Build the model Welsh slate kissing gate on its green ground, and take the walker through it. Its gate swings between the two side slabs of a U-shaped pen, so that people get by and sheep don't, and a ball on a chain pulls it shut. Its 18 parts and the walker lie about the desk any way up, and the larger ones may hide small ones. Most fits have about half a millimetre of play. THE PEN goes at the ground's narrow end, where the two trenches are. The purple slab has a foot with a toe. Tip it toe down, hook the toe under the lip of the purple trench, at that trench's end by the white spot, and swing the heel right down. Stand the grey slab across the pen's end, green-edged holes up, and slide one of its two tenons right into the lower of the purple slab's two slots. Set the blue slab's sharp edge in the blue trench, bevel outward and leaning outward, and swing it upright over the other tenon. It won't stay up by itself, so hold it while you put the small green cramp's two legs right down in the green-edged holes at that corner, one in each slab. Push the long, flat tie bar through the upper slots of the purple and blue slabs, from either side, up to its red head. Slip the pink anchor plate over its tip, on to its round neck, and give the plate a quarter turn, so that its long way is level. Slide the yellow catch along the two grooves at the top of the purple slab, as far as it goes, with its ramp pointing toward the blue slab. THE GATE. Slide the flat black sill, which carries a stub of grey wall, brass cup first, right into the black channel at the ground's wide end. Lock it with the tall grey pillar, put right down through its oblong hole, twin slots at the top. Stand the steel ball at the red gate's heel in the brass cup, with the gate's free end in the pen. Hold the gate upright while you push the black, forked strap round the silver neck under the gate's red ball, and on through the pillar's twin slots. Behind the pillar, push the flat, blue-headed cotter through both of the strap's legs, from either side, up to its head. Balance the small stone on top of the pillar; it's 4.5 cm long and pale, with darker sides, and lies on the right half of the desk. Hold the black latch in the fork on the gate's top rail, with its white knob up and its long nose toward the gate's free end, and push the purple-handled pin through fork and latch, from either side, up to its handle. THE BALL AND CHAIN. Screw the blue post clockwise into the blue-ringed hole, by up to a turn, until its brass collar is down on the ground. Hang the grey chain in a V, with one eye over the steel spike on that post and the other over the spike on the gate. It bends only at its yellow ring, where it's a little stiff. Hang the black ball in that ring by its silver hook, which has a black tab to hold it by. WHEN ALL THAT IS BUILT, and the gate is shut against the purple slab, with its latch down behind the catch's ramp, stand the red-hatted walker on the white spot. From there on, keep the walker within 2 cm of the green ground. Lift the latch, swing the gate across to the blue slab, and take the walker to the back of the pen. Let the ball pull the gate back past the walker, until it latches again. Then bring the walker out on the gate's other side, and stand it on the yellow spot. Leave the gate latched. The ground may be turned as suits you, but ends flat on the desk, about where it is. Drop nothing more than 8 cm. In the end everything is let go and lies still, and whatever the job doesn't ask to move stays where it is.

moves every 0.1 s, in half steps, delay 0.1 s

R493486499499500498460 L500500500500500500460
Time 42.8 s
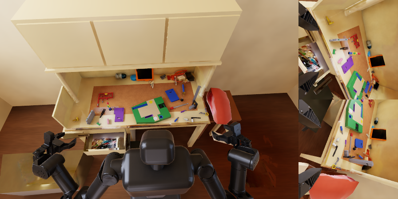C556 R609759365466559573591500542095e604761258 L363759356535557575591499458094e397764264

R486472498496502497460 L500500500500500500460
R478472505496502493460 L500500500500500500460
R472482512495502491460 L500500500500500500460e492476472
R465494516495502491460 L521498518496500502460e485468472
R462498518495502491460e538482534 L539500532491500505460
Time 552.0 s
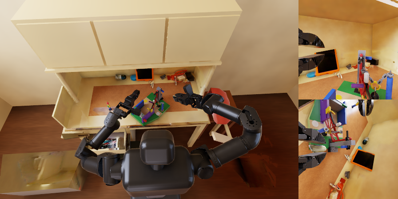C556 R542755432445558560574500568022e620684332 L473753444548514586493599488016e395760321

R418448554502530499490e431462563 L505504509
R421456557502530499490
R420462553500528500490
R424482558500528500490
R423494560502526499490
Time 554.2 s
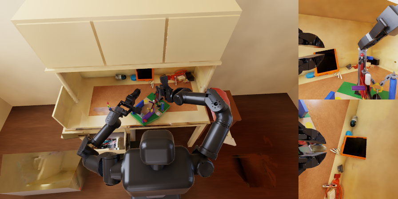C556 R514755455472558576594499535022e589680358 L474754447548514586493599488016e397761323

R499504498
R499504498
R499504498
R500504500
R500504500
R501504497
R501504497
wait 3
R502502499498500501519
R502502499498500501519
R500502500500500500517
R498498501500500500508
R498488505
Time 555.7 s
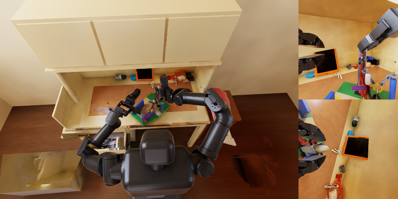C556 R514757454472559575594499535037e589681359 L474754447548514586493599488016e397761323

R500490504
R497490504
R499494503
R499496503
hold
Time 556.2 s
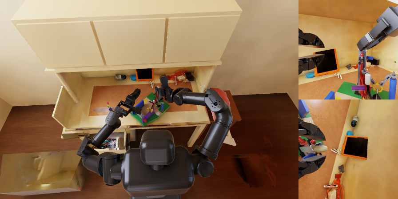C556 R514756455472559576594499535040e589680359 L474754447548514586493599488016e397761323

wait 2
R503482489
R508462480
R511450474
R511452469
R511458469
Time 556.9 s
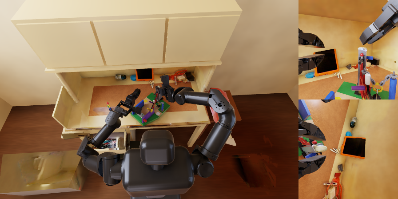C556 R515749451472559576594500535040e592676355 L474754447548514586493599488016e397761323

R510460472
R505476484
R502492495
R501502497
R502504499
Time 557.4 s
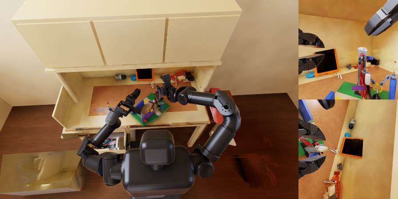C556 R516742447472559576594500535040e595673351 L474754447548514586493599488016e396761323

R502504499
R502504499
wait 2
L480484488495500494533
L460470476491500487533
L429470467483496475526
L412490465473494466510
L400506469469494462500
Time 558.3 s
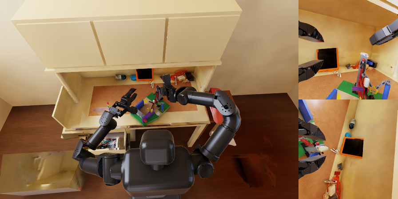C556 R516742447472559576594500535040e595673351 L465751442550517585506597477047e391758317

L401514470469494462500
L401520475469492462500e481496442
L403526478467492463500e491504448
L416526481472494467500
L426524487479494473500
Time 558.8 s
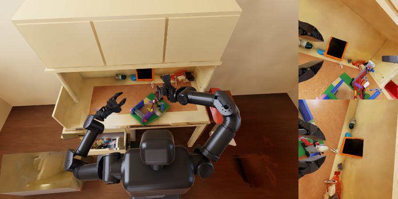C556 R516742447472559576594500535040e595673351 L442755435553524581539579452048e385756303

L427528486476494472500
L422532484473494469500
L406540484468492460500
L394548483463492454500
L388560484460490453500
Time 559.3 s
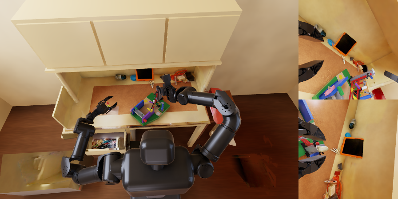C556 R516742447472559576594500535040e595673351 L423764430558527577561548437048e384756298

L390564488461490455500e513518507
L406570493465492459500e517522520
L421568500471490461500
L453558509480494474500
L481552512488496486500
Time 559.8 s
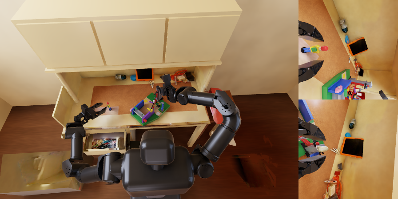C556 R516742447472559576594500535040e595673351 L401781427564529572574503433048e387759300

L496524509497498495500
L499508503
hold
hold
hold
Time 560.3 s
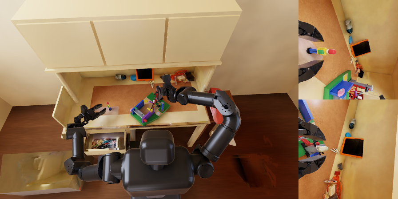C556 R516742447472559576594500535040e595673351 L399786428564528571575498434048e389761303

L516512514501490502500
L533528528502480504500
L538534525501486502500
L531530520
L520524521
L517522523
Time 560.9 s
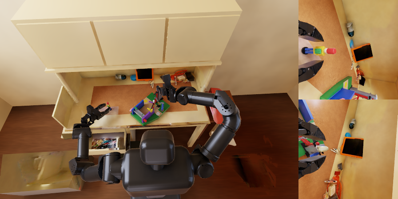C556 R516742447472559576594500535040e595673351 L405792434556529577581500441048e392765303

L507514514
L503504505
hold
hold
hold
L498500501500498500460
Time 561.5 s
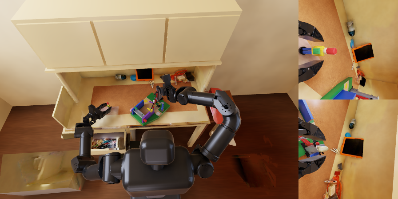C556 R516742447472559576594500535040e595673351 L407794436556529577581500441048e394766306

L500500500500498500460
L500500500500500500460
L498500501500500500475
L500502500500500500475
L500500500500500500475
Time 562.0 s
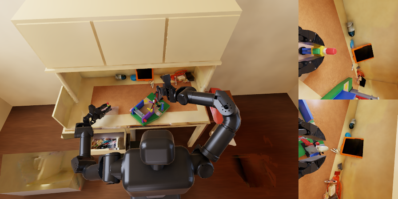C556 R516742447472559576594500535040e595673351 L407794437556529578581500442025e394766306

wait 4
L500484500
L500466500
L498452501
L498450501
L498456501
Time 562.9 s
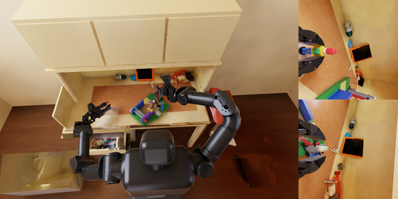C556 R516742447472559576594500535040e595673351 L407788437556529578581500442026e392765305

L498458501
L500476500
L500488500
hold
hold
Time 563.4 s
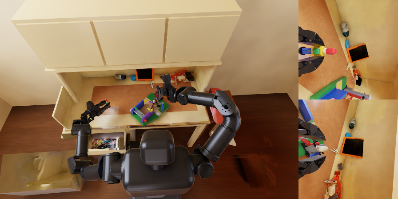C556 R516742447472559576594500535040e596674351 L407782437556529578581500441026e391763305

hold
R494506485502494504500
R487512471503488505500
R474538450501482511500
R464552440503478514500
R452568412501474520500
R439568396501468524500
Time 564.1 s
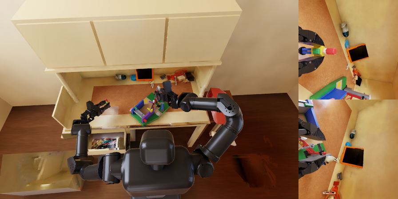C556 R510749437456552573588506548040e602680350 L407782437556529578581500442026e391763304

R434554379500466530500
R437540375499470532500e542580498
R440516371501472536500e538580496
R440500371500472538500
R443490399500476534500
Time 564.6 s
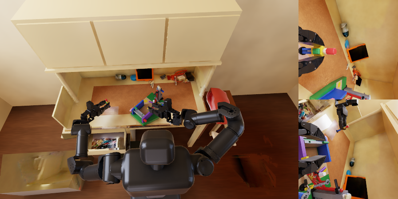C556 R494756407426532558566525571040e610697351 L407782437556529578581500442026e390763304

R447492424497482529500
R448500473498492514500 L516482483498500505490
R446510510 L533464467498500513490
R446510530 L563454451498504522490
R449510531 L584462445496506527490
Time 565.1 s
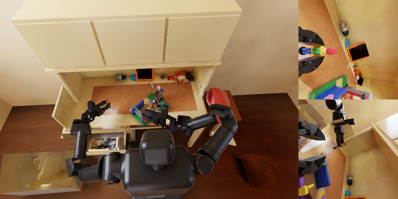C556 R481756397416520550554535576040e605706356 L411777433553533578582504442026e388761300

R449510531e455520530 L606468440493508531490
R449510531e456522528 L613472439493506533490
R447512532 L616478442494506532490e495490512
R446510530 L615486444493508531490e503500537
R450508530 L594500464496506522490
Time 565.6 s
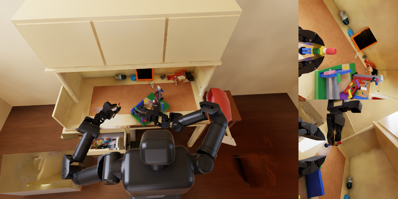C556 R468759405416521550554535576040e594709364 L435772418544552573576521439026e384755297

R453508527 L569508482499506516490
R474504516 L537510492499504507490
R491500505 L515500499
hold
hold
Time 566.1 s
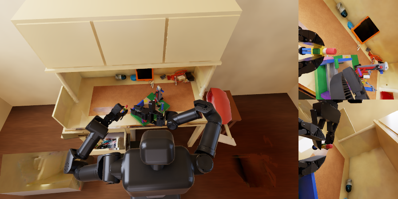C556 R461761409416520550554535576040e586711367 L446773415541557571572528436026e385756303

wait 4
R481502507
R464504514502500499500
R462504513
R469506514504502498500
R473506514
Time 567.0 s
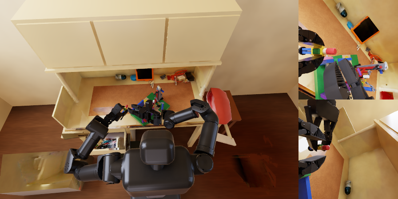C556 R456761412416520551555534577040e581712369 L447773415541557571572528436026e385756303

R476504510
R480504513
R479506511
R488504506
R496500502
